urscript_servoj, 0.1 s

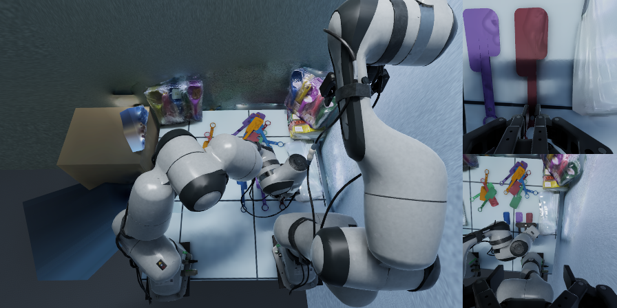R joints -5 -36 -4 -99 -2 63 -9, 271 -321 614, 0 0 -100, 0 -100 0, 90. L joints -49 24 -17 -128 12 149 -75, 217 -237 25, -1 1 -100, -1 -100 -1, 13. Camera -171 4 1183, 48 -2 -88, -7 -100 -1
servoj([-0.0867, -0.6212, -0.0703, -1.7320, -0.0404, 1.0954, -0.1632]) # right
rq_move(0) # right
servoj([-0.8485, 0.4218, -0.2997, -2.2274, 0.2170, 2.6009, -1.3008]) # left
rq_move(217) # left

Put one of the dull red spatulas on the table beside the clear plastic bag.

servoj([-0.8924, 0.4745, -0.2599, -2.1859, 0.2679, 2.6273, -1.3587]) # left
rq_move(255) # left
